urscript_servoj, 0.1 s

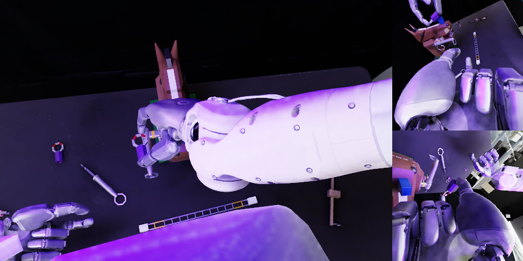R joints 137 -11 -49 110 -14 -26 -19, 411 74 240, -11 47 -87, -98 7 17, 54, tips -54 -61 197, -53 -131 202, -27 -77 97, -7 -80 92, 12 -87 82. L joints 143 -72 -84 112 38 3 -38, 313 205 166, 14 -99 -8, -40 2 -92, 24, tips -46 75 189, -44 112 194, -27 81 96, -7 82 90, 12 88 79. Camera 173 13 798, 42 -6 -91, -13 -99 0
servoj([2.3956, -0.1971, -0.8622, 1.9262, -0.2424, -0.4486, -0.3232]) # right
rq_move(108) # right
set_thumb([-0.054, -0.061, 0.197]) # right
set_index([-0.053, -0.131, 0.202]) # right
set_middle([-0.027, -0.077, 0.097]) # right
set_ring([-0.007, -0.080, 0.092]) # right
set_little([0.012, -0.087, 0.082]) # right
servoj([2.4985, -1.2484, -1.4641, 1.9578, 0.6717, 0.0608, -0.6665]) # left
rq_move(189) # left
set_thumb([-0.046, 0.075, 0.189]) # left
set_index([-0.044, 0.112, 0.194]) # left
set_middle([-0.027, 0.081, 0.096]) # left
set_ring([-0.007, 0.082, 0.090]) # left
set_little([0.012, 0.088, 0.079]) # left

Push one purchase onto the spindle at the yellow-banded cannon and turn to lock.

servoj([2.4520, -0.1229, -0.8699, 2.0092, -0.2077, -0.4919, -0.3704]) # right
rq_move(142) # right
rq_move(181) # left
set_thumb([-0.046, 0.075, 0.188]) # left
set_index([-0.044, 0.111, 0.193]) # left
